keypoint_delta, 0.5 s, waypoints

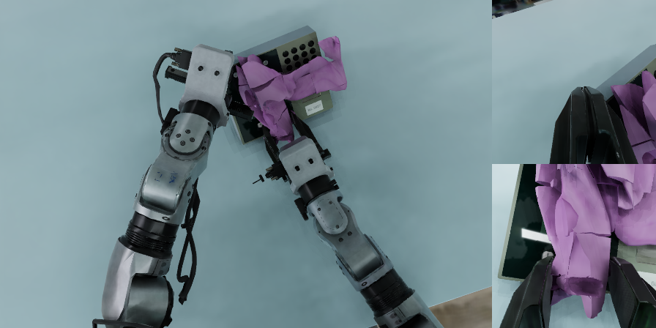R 50 806 210, -43 20 88, 88 -12 46, 36. L -26 729 285, 29 41 86, 95 1 -32, 0. Camera 847, 0 98 18, 100 0 0

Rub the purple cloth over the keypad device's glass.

R482495496525492512460500480 L500509496499507497499508497
